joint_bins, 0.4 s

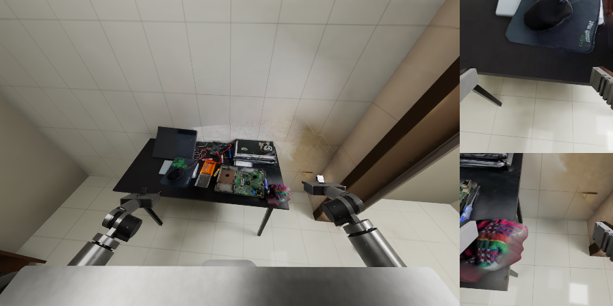R joints 109 -89 72 84 -12 -57 -156, 537 -447 236, 74 -5 -67, -5 -100 2, 78. L joints -80 -92 107 -98 23 44 -25, 509 425 166, 74 1 -67, 1 -100 0, 78. Torso joints 85. Base. Camera 80 1 903, 72 0 -70, 0 -100 1

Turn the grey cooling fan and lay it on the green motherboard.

128 128 128 128 128 128 128 254 128 128 128 128 128 128 128 253 128 144 130 128
